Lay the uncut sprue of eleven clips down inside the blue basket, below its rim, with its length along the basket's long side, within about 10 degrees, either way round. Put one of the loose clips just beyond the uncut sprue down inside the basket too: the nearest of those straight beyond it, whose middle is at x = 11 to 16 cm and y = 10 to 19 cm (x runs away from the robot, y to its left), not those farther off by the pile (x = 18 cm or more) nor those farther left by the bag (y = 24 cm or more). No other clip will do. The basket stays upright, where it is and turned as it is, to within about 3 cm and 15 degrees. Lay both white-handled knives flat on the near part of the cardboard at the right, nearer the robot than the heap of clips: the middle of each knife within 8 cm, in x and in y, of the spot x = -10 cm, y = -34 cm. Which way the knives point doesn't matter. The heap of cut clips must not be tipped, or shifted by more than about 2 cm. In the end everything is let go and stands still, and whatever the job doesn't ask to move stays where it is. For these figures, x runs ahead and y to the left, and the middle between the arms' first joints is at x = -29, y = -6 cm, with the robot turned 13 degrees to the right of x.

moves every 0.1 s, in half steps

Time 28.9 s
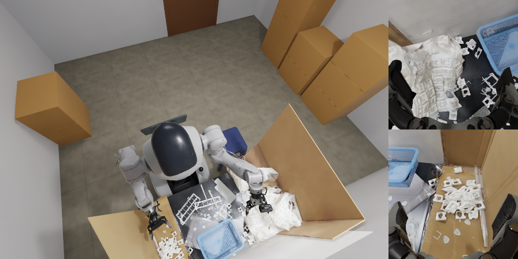C563 R459824235552529419416502447121e391797357 L603815263510556418401501488121e545812365

L491510511509500500500
L482520520519500504500
L473528528528500504500
L467532534532502504500e534492533
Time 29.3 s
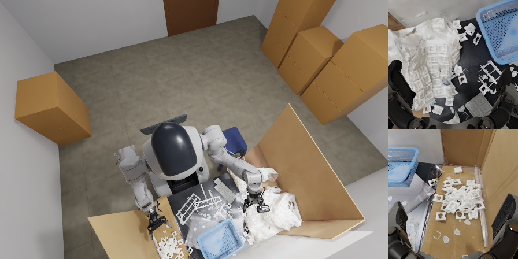C563 R459824235552529419416502447121e391797357 L599820268509569428401499487121e547811366

L463534537533502502500e547488540
L464542544537502503500
L461542542539502504500
L462538540537502503500e634432572
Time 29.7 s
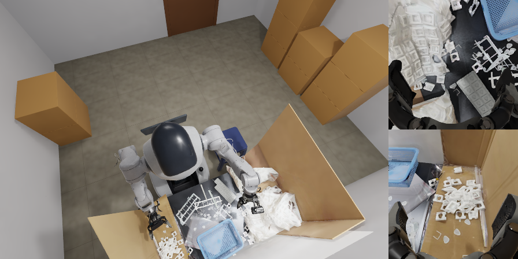C563 R459824235552529419416502447121e391797357 L592828277506585448401498486121e559806374

L464544549538504501500e638416561
L466546550538502501500
L465544547531496501500
L466542545522490501500e545456514
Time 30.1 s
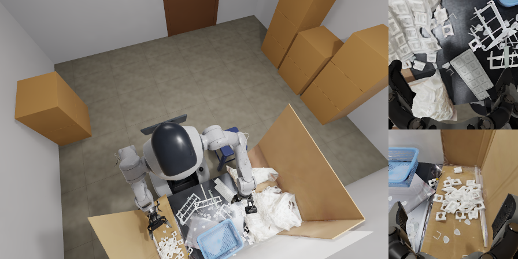C563 R459824235552529419416502447121e391797357 L584837286505595470402500482121e579793382

L462540543512480502493
L462542543506474501493
L458542543503472502490e495490534
L457542545502470501494e501482535
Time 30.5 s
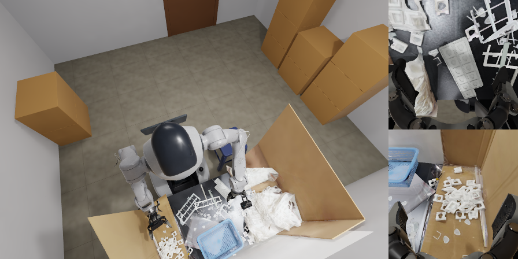C563 R459824235552529419416502447121e391797357 L577845295510596475408500461111e579790388

L460542547503470499491
L460540544502472501494
L471526527501484503500
L477522521501486503494e490500515
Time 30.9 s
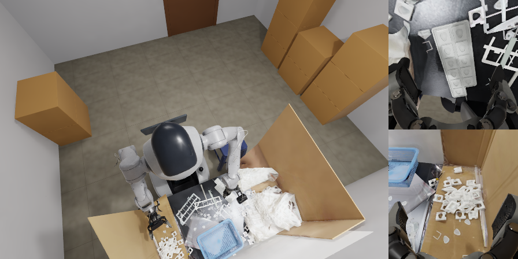C563 R459824235552529419416502447121e391797357 L571852302514597478416500446104e576790393

L480520519498484499495e488502514
L477520521500488500500
L481516517501488503500
L490510510500492500500
